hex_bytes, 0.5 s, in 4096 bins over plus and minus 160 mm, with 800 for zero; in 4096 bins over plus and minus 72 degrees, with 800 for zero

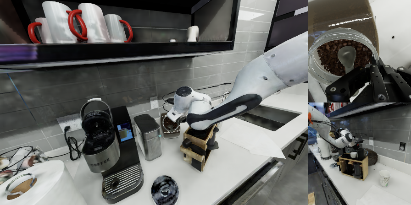R 140 403 622, 4 84 54, 98 7 -19, 6. Camera 550, -4 34 94, 99 11 0

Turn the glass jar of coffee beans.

7C47C87DF7C9805855FFF
